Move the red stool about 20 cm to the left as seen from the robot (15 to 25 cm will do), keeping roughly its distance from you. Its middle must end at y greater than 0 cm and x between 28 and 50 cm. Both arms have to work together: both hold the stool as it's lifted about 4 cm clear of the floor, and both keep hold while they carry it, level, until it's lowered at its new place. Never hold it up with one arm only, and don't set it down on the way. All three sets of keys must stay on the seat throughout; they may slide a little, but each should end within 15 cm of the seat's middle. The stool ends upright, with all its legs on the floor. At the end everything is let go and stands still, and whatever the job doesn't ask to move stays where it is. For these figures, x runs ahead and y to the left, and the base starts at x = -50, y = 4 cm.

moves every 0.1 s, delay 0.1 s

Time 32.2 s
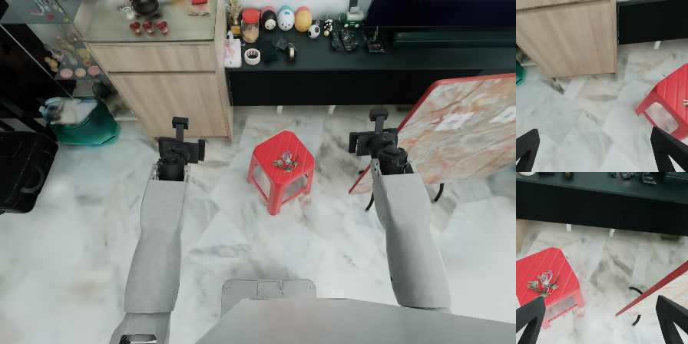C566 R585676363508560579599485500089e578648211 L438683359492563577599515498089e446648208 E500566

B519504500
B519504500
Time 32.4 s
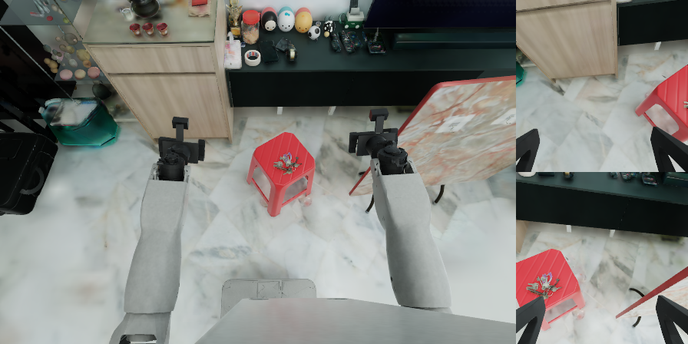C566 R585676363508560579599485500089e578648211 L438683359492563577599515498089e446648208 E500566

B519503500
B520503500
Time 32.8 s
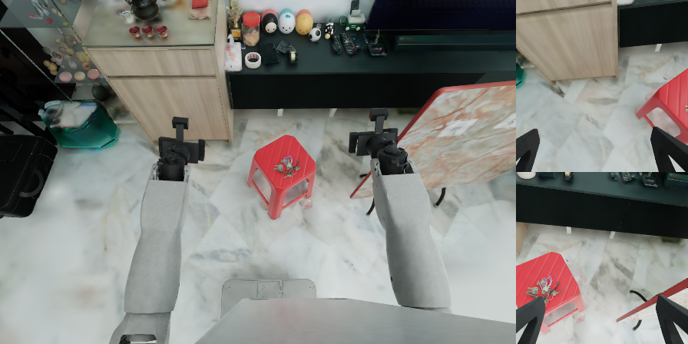C566 R585676363508560579599485500089e578648211 L438683359492563577599515498089e446648208 E500566

B520504500
B520504500
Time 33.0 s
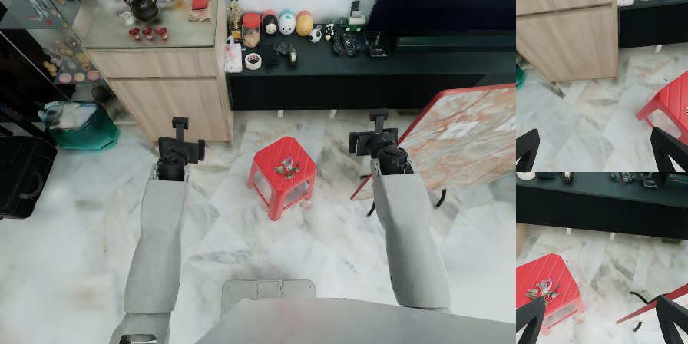C566 R585676363508560579599485500089e578648211 L438683359492563577599515498089e446648208 E500566

B520504500
B520503500
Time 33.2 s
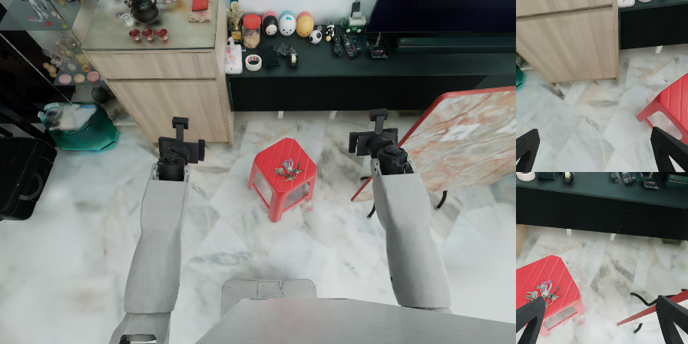C566 R585676363508560579599485500089e578648211 L438683359492563577599515498089e446648208 E500566

B520503500
B520503500
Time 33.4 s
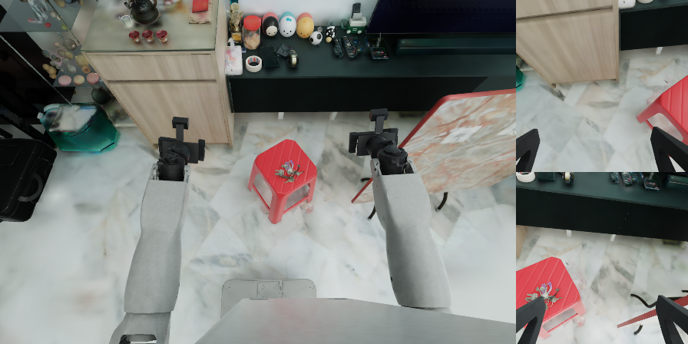C566 R585676363508560579599485500089e578648211 L438683359492563577599515498089e446648208 E500566

B519504500
B519504500
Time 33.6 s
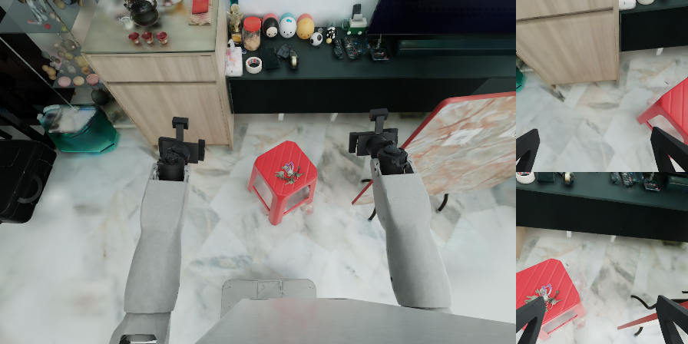C566 R585676363508560579599485500089e578648211 L438683359492563577599515498089e446648208 E500566

B519504500
B520504500
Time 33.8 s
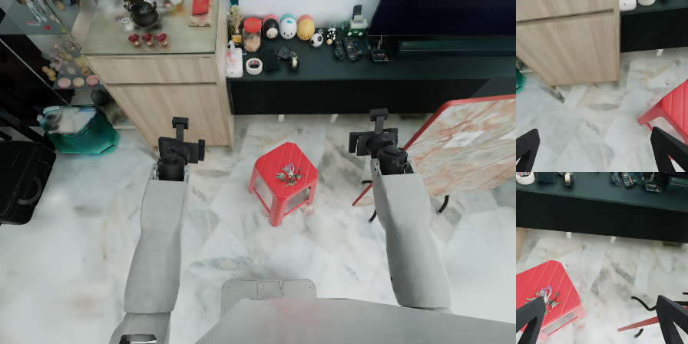C566 R585676363508560579599485500089e578648211 L438683359492563577599515498089e446648208 E500566

B520503500
B520503500
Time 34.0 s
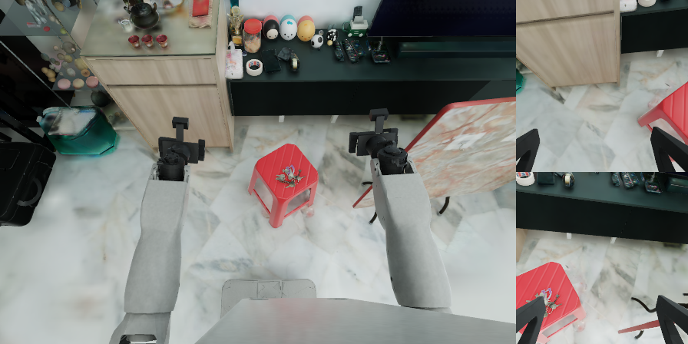C566 R585676363508560579599485500089e578648211 L438683359492563577599515498089e446648208 E500566

B520503500
B520504500
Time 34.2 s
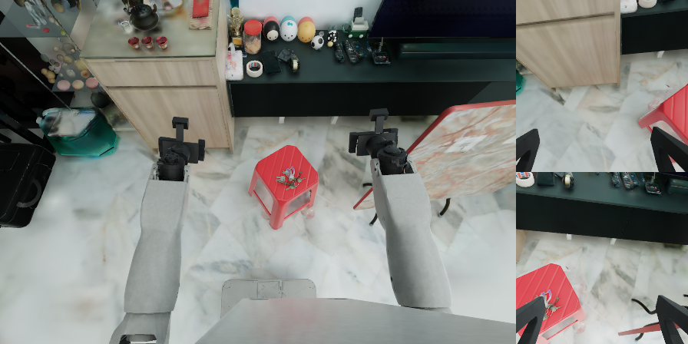C566 R585676363508560579599485500089e578648211 L438683359492563577599515498089e446648208 E500566

B520504500
B520504500
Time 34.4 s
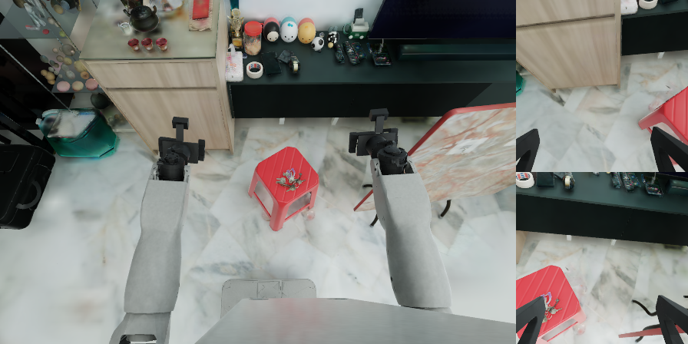C566 R585676363508560579599485500089e578648211 L438683359492563577599515498089e446648208 E500566

B520504500
B520503500
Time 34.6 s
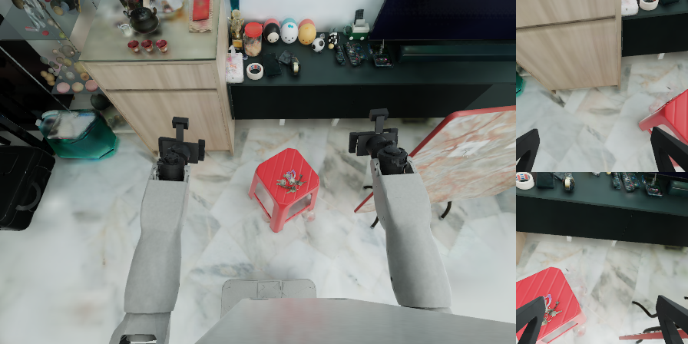C566 R585676363508560579599485500089e578648211 L438683359492563577599515498089e446648208 E500566

B520503500
B520503500
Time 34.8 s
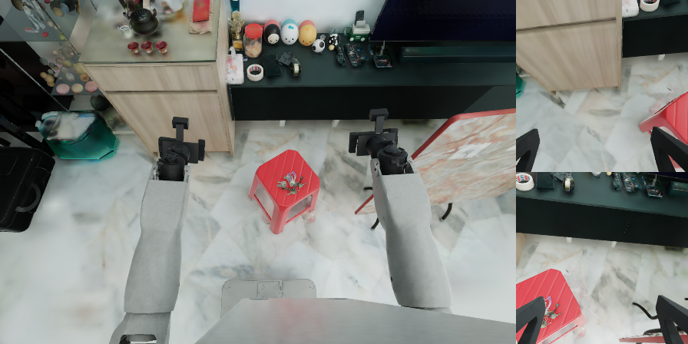C566 R585676363508560579599485500089e578648211 L438683359492563577599515498089e446648208 E500566

B519504500
B519504500
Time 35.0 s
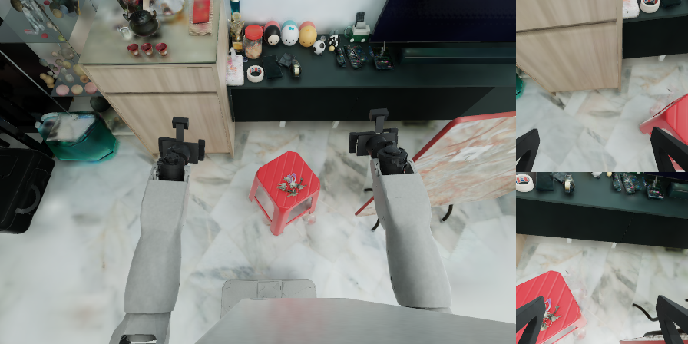C566 R585676363508560579599485500089e578648211 L438683359492563577599515498089e446648208 E500566

B519504500
B520503500
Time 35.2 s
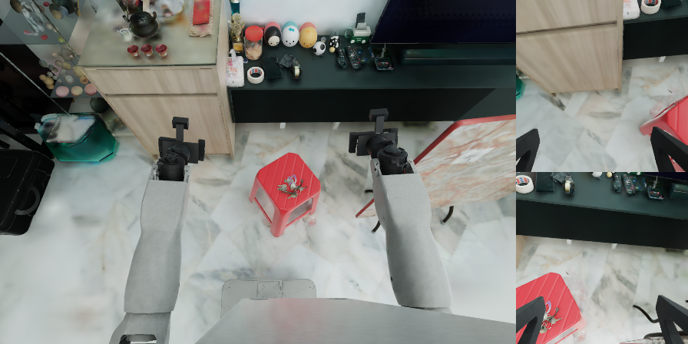C566 R585676363508560579599485500089e578648211 L438683359492563577599515498089e446648208 E500566

B520503500
B520503500
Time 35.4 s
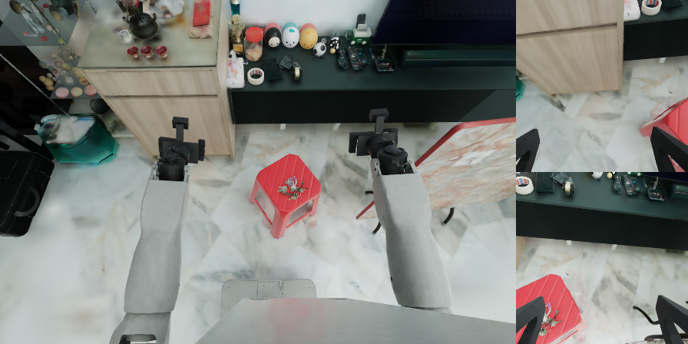C566 R585676363508560579599485500089e578648211 L438683359492563577599515498089e446648208 E500566

B520504500
B520504500
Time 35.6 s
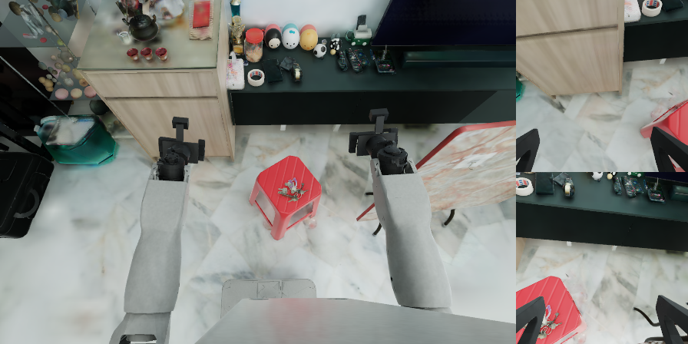C566 R585676363508560579599485500089e578648211 L438683359492563577599515498089e446648208 E500566

B520504500
B520504500
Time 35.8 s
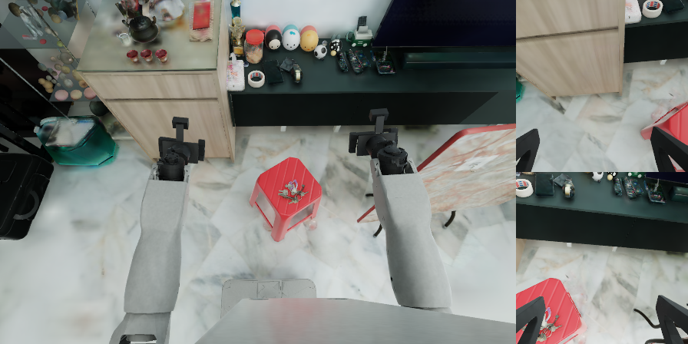C566 R585676363508560579599485500089e578648211 L438683359492563577599515498089e446648208 E500566

B520503500
B520503500
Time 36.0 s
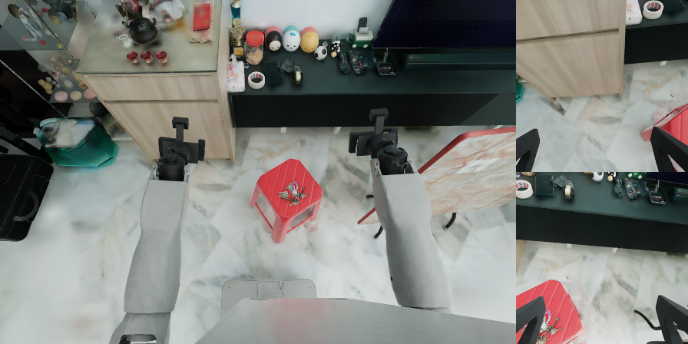C566 R585676363508560579599485500089e578648211 L438683359492563577599515498089e446648208 E500566

B519503500
B519504500
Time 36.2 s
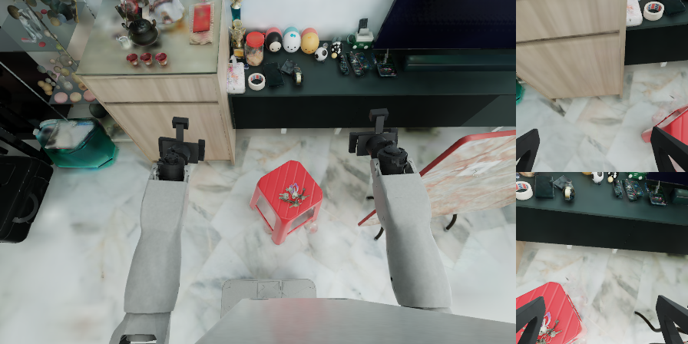C566 R585676363508560579599485500089e578648211 L438683359492563577599515498089e446648208 E500566

B519504500
B520504500
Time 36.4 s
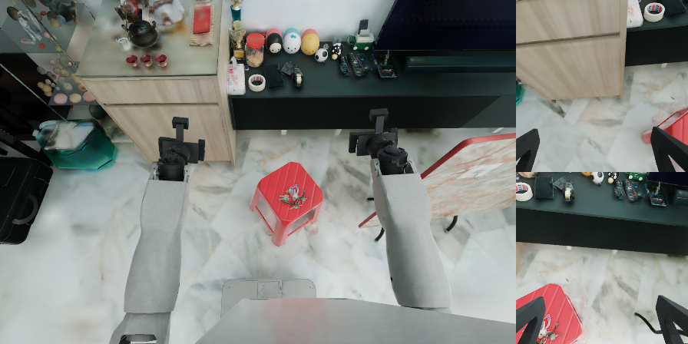C566 R585676363508560579599485500089e578648211 L438683359492563577599515498089e446648208 E500566

B520504500
B515503500
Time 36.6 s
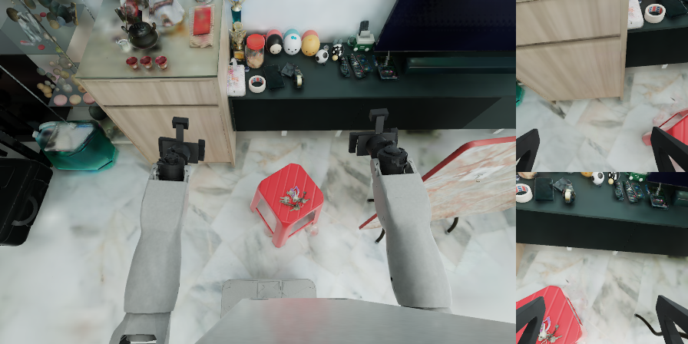C566 R585676363508560579599485500089e578648211 L438683359492563577599515498089e446648208 E500566

B510502500
B506501500
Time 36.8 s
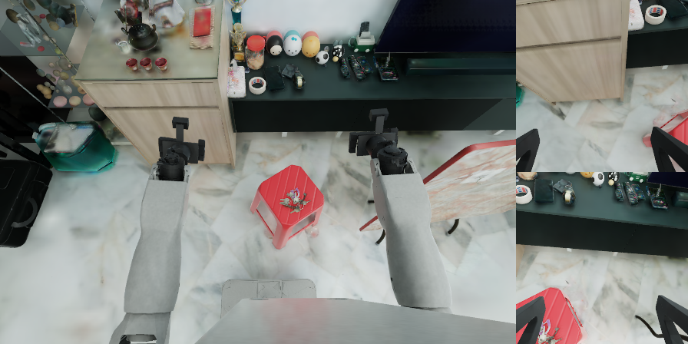C566 R585676363508560579599485500089e578648211 L438683359492563577599515498089e446648208 E500566

hold
hold
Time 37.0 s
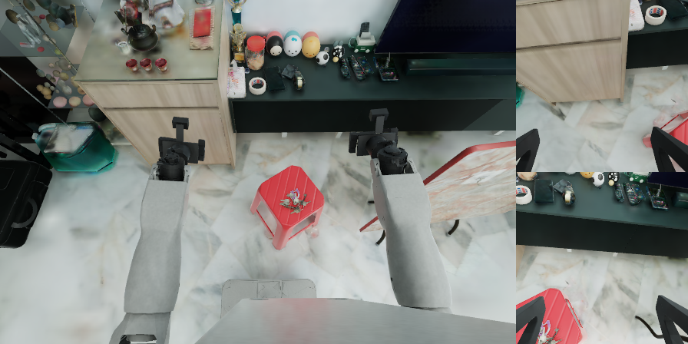C566 R585676363508560579599485500089e578648211 L438683359492563577599515498089e446648208 E500566

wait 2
R498506497501499498500 L500508502499500498500
R496511493502497496500 L500516504499501495500
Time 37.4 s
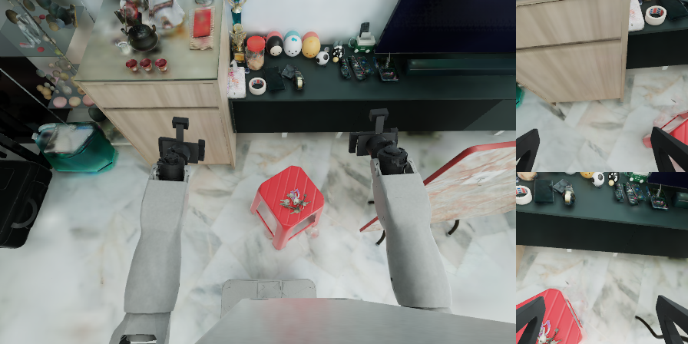C566 R585676363508559580599485501089e578648210 L438683359492563577599515498089e446648208 E500566

R492519488504495494500 L501527507498502491500
R491529483504494493500 L500533510498502490500
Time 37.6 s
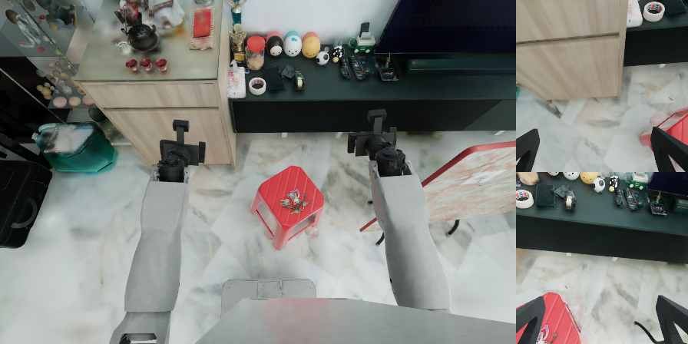C566 R583678362508556583598482503089e578648208 L438690358497565576600509497089e446648209 E500566

R496524486502496494500 L499522509499501493500
R497523486502496494500 L501522509499501493500
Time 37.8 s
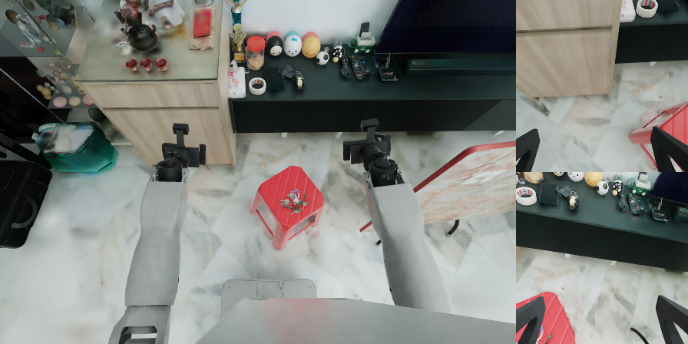C566 R581685358507555583597478506089e580647204 L438696360501567574600503496089e446648211 E500566

R496524487505495493500 L502527511498501490500
R493528486506494492500 L501536512497501489500
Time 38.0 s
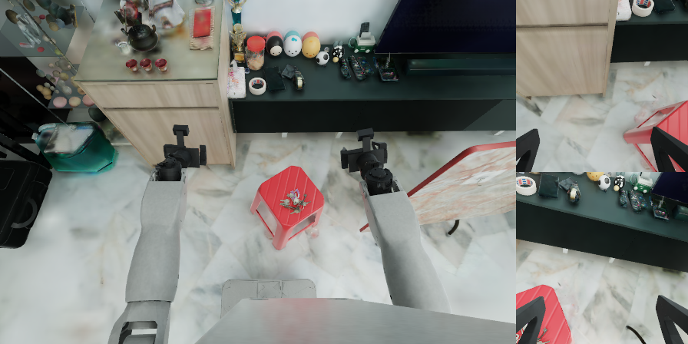C566 R580688357507551586596473508089e581647202 L439701361506567574600497495089e445648214 E500566

R496520489503496494500 L499522509499501493500
R497524487501496494500 L501521509499501493500
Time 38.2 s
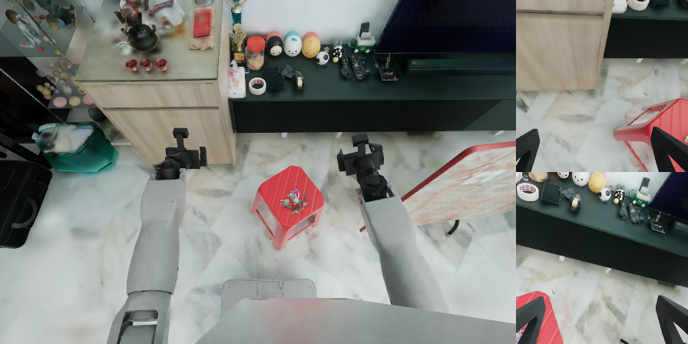C566 R579693354506548588594469511089e582647200 L438708363510568572599491494089e445647218 E500566

R497524488504495493500 L503526511499502491500
R495528487505493492500 L501535512497502489500
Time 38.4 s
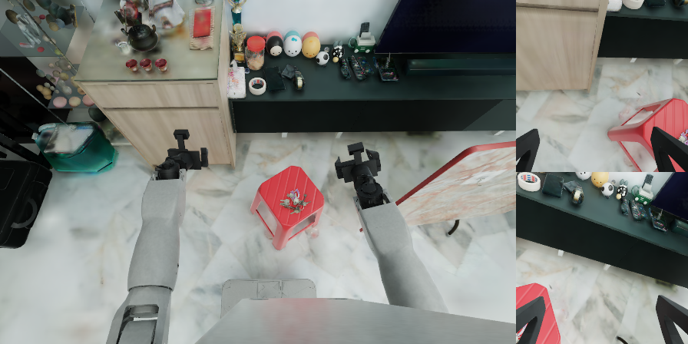C566 R578696352506545589592464512089e583646199 L440713364516568572599485493089e445647221 E500566

R497521490503496495500 L499521509498501493500
R499523488502496494500 L498520510499500493500
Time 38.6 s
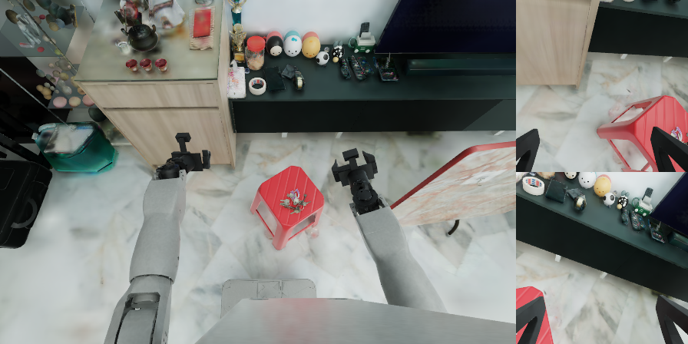C566 R577701350504543590590460515089e584646198 L441719365521569569597478492089e445646225 E500566

R497525489504495492500 L501524512500501491500
R494530487505493492500 L501535512497502489500
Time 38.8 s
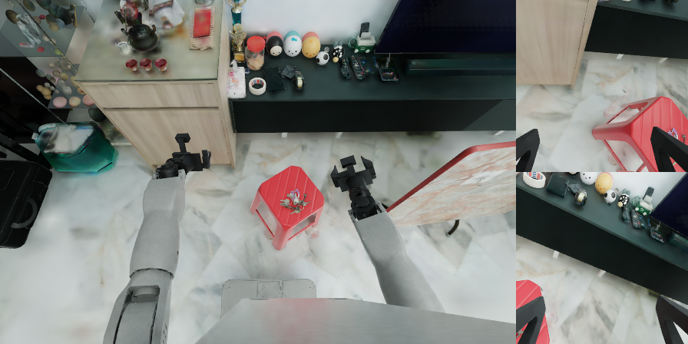C566 R576704349503539592587454516089e585646197 L441724366526567570596472491089e445646230 E500566

R498522491502496495500 L500521509498501493500
R500522491502496494500 L498519512499501494500
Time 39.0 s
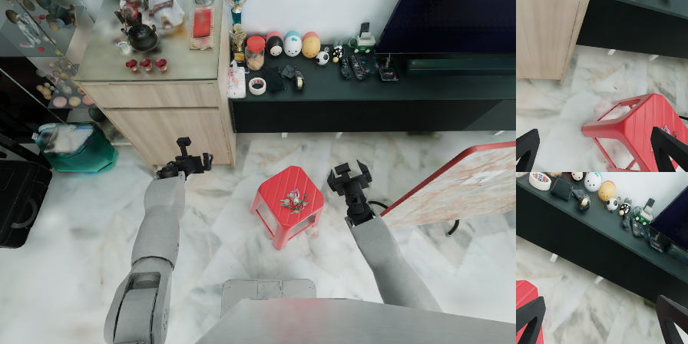C566 R575711346501538593585451519089e586646197 L441731367531568567594466491089e445644236 E500566

R498523492505495493500 L503523514500502491500
R495529490506493492500 L501532511497501491500
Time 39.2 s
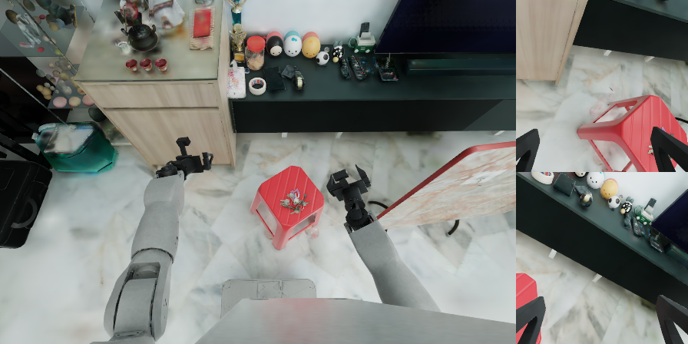C566 R575714344501533594582446519089e586646197 L442736368535566567591461490089e444642243 E500566

R498521493502496495500 L500517511499500494500
R501508497 L499504511500500497500
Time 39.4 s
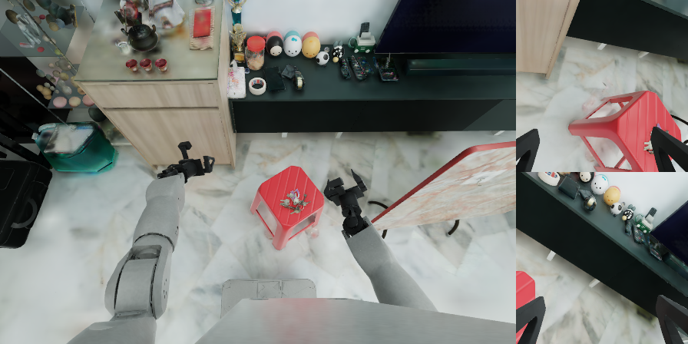C566 R574721341498533594578442522089e587646198 L442741369538565565590457491089e444639250 E500566

R499510497503497496500 L500504511501501496500
R499510498503498496500 L501513506499501495500
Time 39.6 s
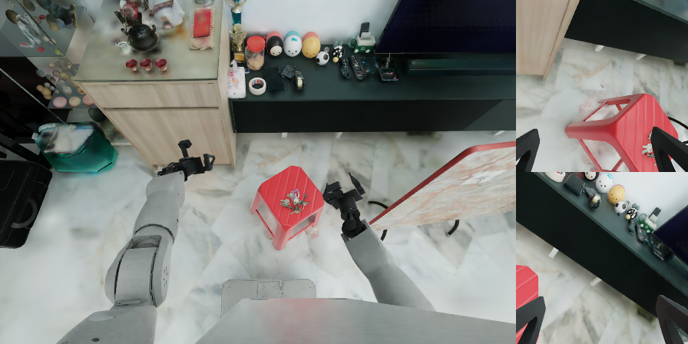C566 R574720341498530595578440521089e587646199 L443742371541563566588454489089e444637256 E500566

R499520495503496495500 L500521506498500496500
R500514496502498497500 L502512512499501494500
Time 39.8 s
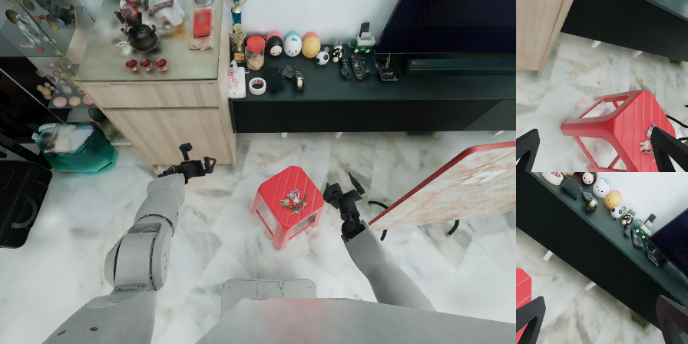C566 R574723341497529596575438521089e587646200 L443747369543564564587451491089e444633264 E500566

R497521494503496495500 L505512509499502492500
R499520494502497496500 L500517511500501494500
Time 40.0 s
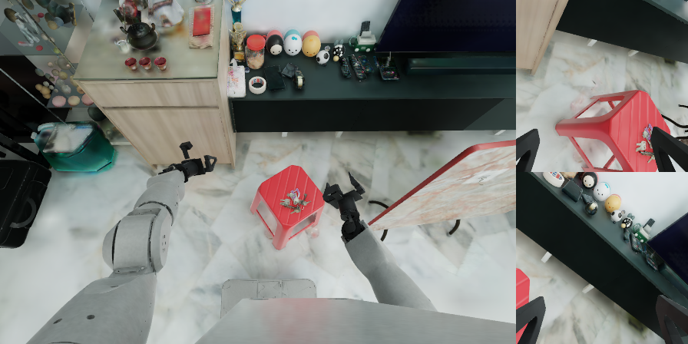C566 R573720341496526596573435521089e588646199 L445741374547561564584447488089e444629269 E500566

R500515496501498498500 L497520505
R501524492502497496500 L501520499498500495500
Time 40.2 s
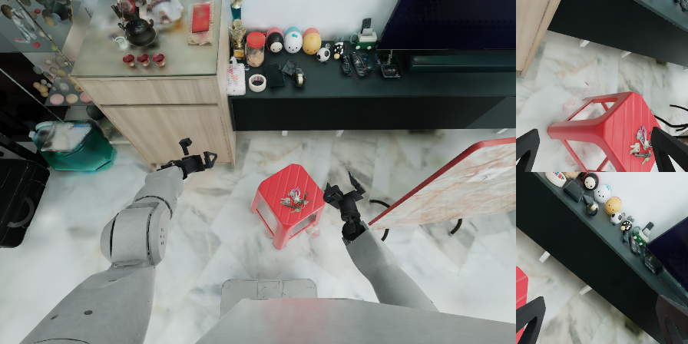C566 R573719340494525597571433522089e589645198 L445743372549561562583445490089e443627272 E500566

R500518495502497496500 L500515510500501495500
R499524494503496495500 L503519506499501494500e498533496
